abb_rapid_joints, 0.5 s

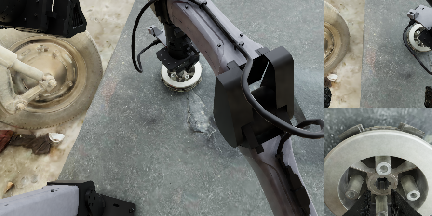R joints 38 152 147 -86 1 -10, 387 88 34, -3 -3 -100, 75 -67 0, 23. L joints 12 77 99 -85 6 10, 273 263 311, 46 0 -89, 1 -100 0, 94. Camera 53 0 568, 37 20 -91, 24 -96 -11
T_ROB_R: MoveAbsJ [38.4,152.3,146.6,-86.3,0.6,-10.1], vmax, fine, tool0;
T_ROB_R: g_MoveTo 22.8;
T_ROB_L: MoveAbsJ [12.0,77.1,99.3,-84.8,5.6,9.9], vmax, fine, tool0;
T_ROB_L: g_MoveTo 94.0;

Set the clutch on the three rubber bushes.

T_ROB_R: MoveAbsJ [38.3,152.4,146.0,-83.9,0.2,-10.3], vmax, fine, tool0;
T_ROB_R: g_MoveTo 29.6;
